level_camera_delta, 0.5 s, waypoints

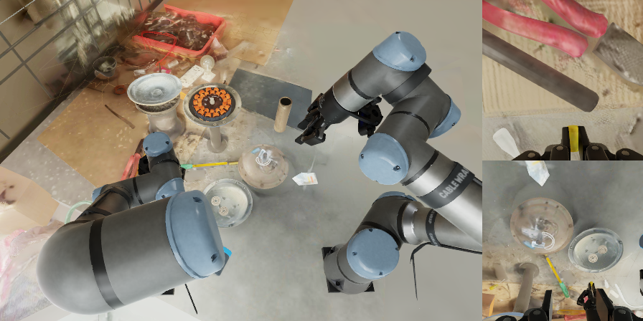R 164 610 455, -39 91 10, -25 0 -97, 45. L -219 957 444, 0 100 0, 38 0 92, 12. Camera 973, 1 85 52, 100 -1 0

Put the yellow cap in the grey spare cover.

R500500500500500500499 L506452498499500500488
